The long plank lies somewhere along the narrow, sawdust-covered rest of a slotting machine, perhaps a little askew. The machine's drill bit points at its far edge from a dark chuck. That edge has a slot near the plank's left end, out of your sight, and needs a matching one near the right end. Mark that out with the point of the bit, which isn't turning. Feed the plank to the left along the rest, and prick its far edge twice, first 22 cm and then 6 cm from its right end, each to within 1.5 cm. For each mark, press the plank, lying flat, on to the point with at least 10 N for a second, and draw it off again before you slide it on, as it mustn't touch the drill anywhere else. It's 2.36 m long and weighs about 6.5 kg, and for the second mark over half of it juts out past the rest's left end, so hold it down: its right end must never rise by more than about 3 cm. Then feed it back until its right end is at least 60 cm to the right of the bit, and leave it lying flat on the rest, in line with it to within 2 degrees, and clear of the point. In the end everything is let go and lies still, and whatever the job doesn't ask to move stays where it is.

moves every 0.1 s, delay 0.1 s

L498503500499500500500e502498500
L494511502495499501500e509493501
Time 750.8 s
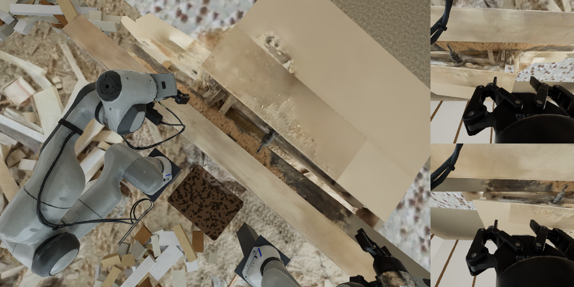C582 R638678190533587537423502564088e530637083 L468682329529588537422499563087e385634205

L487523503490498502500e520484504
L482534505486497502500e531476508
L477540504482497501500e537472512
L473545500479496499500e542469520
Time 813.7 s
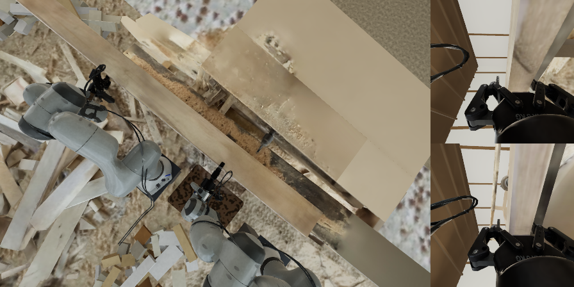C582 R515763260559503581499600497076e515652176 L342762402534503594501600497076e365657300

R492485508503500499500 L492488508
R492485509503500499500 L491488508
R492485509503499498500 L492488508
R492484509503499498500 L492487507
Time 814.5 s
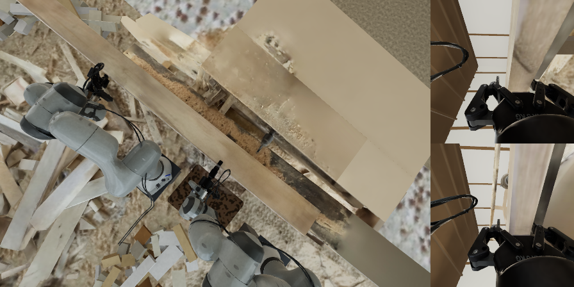C582 R512763262559503581499600497076e515653176 L339762404534502594501600497076e365659301

R492485510503500499500 L491488507
R492484510503499499500 L491487507
R492485509503499498500 L491488507
R492485509503499498500 L491488507
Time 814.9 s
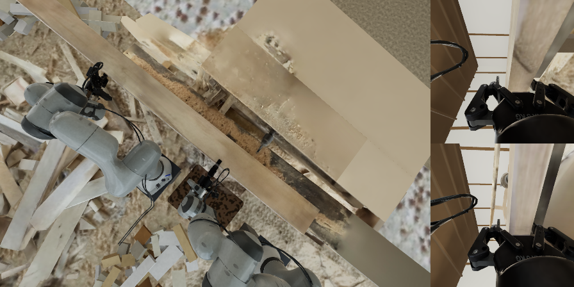C582 R511763264559503581499600497076e515654177 L338762405534502594501600497076e364660301

R491485510503499499500 L490488508
R491484510503499499500 L490487508
R491484510503499499500 L490487508
R492485509503499499500 L491488507
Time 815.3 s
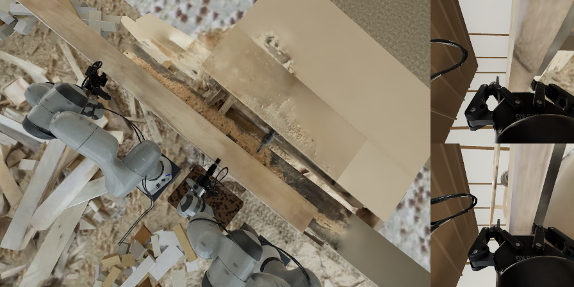C582 R509763265559503581499600497076e514655177 L336762407534502594501600497076e364661301

R492485509503499499500 L491488507
R492484509503499499500 L491488507
R492484510503499498500 L490487507
R492485510503499498500 L490488507
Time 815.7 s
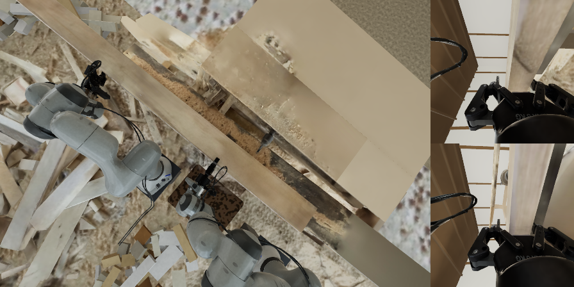C582 R507763266559503581499600497076e514656177 L335762408534502594501600497076e364662302

R492485510503498499500 L490488507
R492484510503497499500 L490487508
R492484510503497499500 L490487508
R492484509503497499500 L491487508
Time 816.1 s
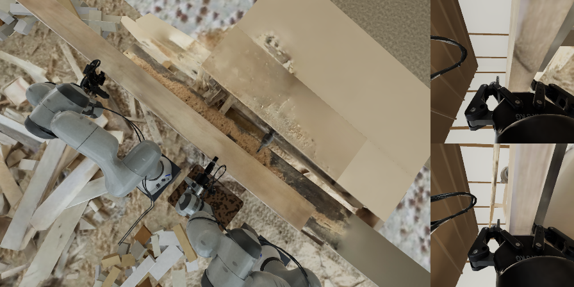C582 R506764268557503582499600497076e514656178 L333763409534502594501600497076e363663302

R492484509503497499500 L491487507
R492484509503497499500 L490487507
R492484509503497499500 L490487508
R492484509503497499500 L490487508
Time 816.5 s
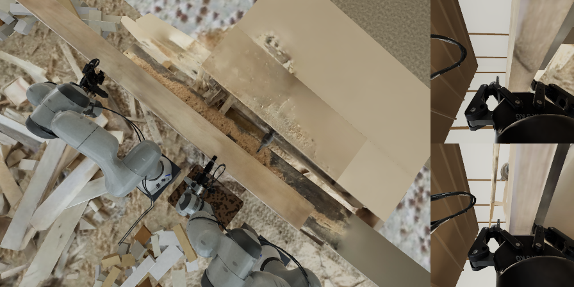C582 R504764269555503584499600497076e514656178 L332763410534502594501600497076e363664302

R492484509503497499500 L490487508
R492484509503498499500 L490487508
R492484509503498499500 L490487508
R492484509503497499500 L490487508
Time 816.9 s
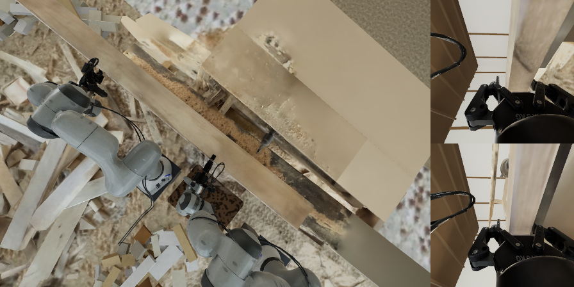C582 R503763270553503585499600497076e514656178 L330763412534502594501600497076e363666303

R492484509503497499500 L490487508
R493484509503497499500 L490487508
R493484509504497499500 L490487508
R493484509504497499500 L490487508
